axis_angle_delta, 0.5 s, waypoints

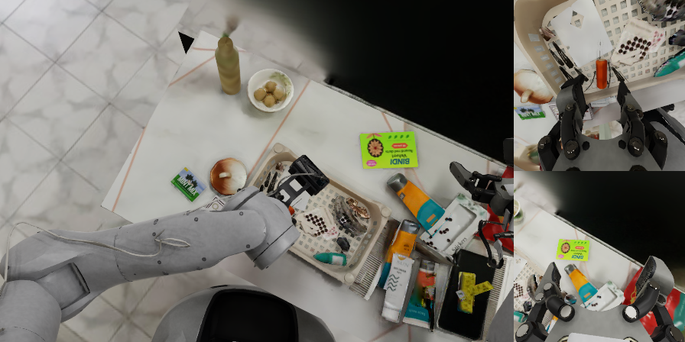R 454 -345 179, 79 22 -57, 26 -97 -1, 121. L 313 -11 57, 19 -15 -97, -62 -79 0, 47. Camera 218 22 888, 21 3 -98, 16 -99 0

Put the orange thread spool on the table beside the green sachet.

left position: 0.2 -0.5 -3.7; rotation: 0.57 0.80 0.18 2.5; gripper: 4.6
